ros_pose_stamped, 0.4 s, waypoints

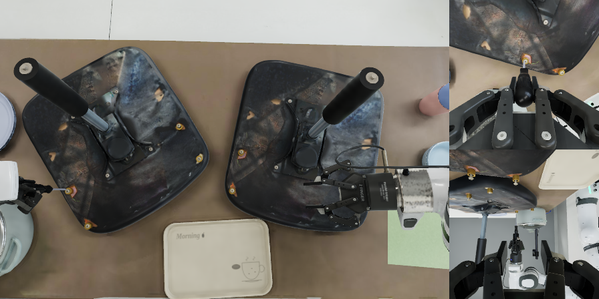R 449 -181 238, -7 91 -42, -100 -7 1, 45. L 457 433 219, 0 0 -100, -62 -79 0, 26. Camera 450 15 874, 15 -1 -99, 1 -100 1
right_pose: {position: {x: 0.4494, y: -0.1812, z: 0.2378}, orientation: {x: -0.615, y: 0.575, z: 0.397, w: 0.365}}
right_gripper: {position: 0.0454}
left_pose: {position: {x: 0.4567, y: 0.4335, z: 0.2191}, orientation: {x: 0.945, y: -0.327, z: 0.001, w: 0.001}}
left_gripper: {position: 0.0259}

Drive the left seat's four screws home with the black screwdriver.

right_pose: {position: {x: 0.4492, y: -0.1811, z: 0.2377}, orientation: {x: -0.614, y: 0.574, z: 0.398, w: 0.367}}
right_gripper: {position: 0.0445}
left_pose: {position: {x: 0.4527, y: 0.4324, z: 0.2166}, orientation: {x: 0.945, y: -0.328, z: -0.005, w: 0.003}}
left_gripper: {position: 0.0000}
